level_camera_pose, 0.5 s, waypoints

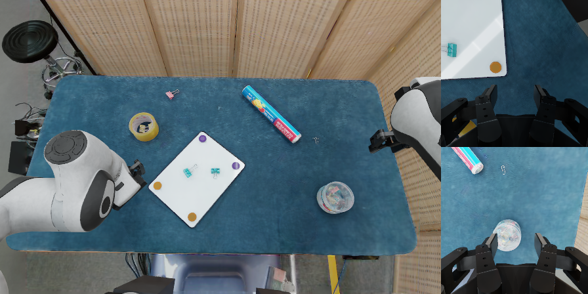R 432 570 225, 0 100 0, 100 0 2, 50. L -264 704 153, -1 100 1, -69 0 -73, 50. Camera 861, 1 93 37, 100 -1 0
R608643306500600500600500502050 L434676288499600501431500427050

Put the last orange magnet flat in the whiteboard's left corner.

R608642306500600500600500502050 L434677289500600500431500428050
